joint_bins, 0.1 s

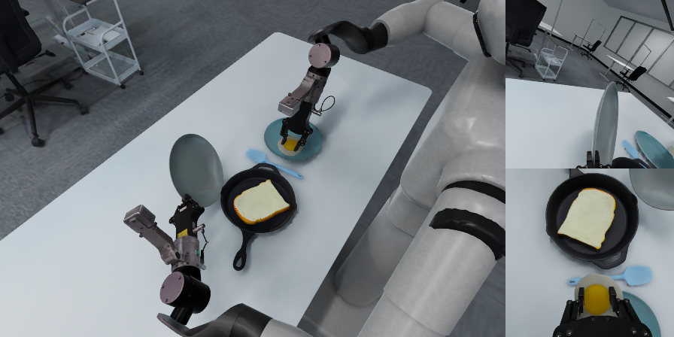R joints 78 40 -89 -102 42 47 42, 382 -7 128, 0 47 -88, 100 1 1, 37. L joints 0 51 4 -80 -63 22 -45, 495 319 132, 70 -68 -22, -52 -70 50, 3. Camera 127 537 788, 35 -48 -80, -81 -59 0

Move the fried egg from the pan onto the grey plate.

128 128 128 128 128 128 128 107 128 128 128 127 124 137 131 0
